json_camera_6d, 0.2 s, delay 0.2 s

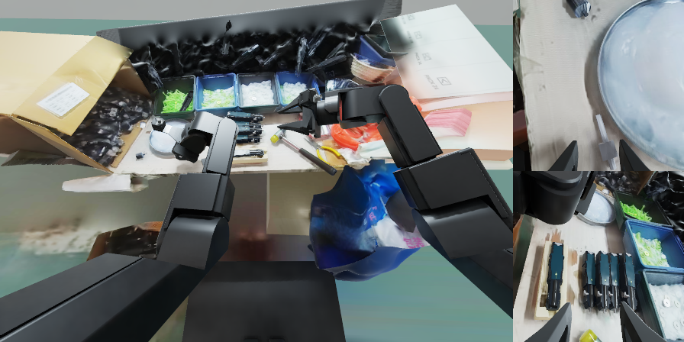R 67 -133 504, -87 2 48, 2 -100 7, 36. L -235 -54 610, -61 30 73, 17 -85 49, 29. Base. Camera 528, 0 -50 -87
{"right": {"position": [0.067, -0.133, 0.504], "rotation": [-0.484, -0.075, -0.872, 0.021, -0.997, 0.075], "gripper": 0.036}, "left": {"position": [-0.235, -0.054, 0.610], "rotation": [-0.775, -0.424, -0.468, 0.170, -0.854, 0.492], "gripper": 0.029}, "base": [0.000, 0.000, 0.000]}

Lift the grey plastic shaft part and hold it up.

{"right": {"position": [0.066, -0.132, 0.504], "rotation": [-0.478, -0.075, -0.875, 0.020, -0.997, 0.075], "gripper": 0.036}, "left": {"position": [-0.237, -0.051, 0.616], "rotation": [-0.760, -0.430, -0.488, 0.163, -0.853, 0.496], "gripper": 0.031}, "base": [0.000, 0.000, -0.001]}
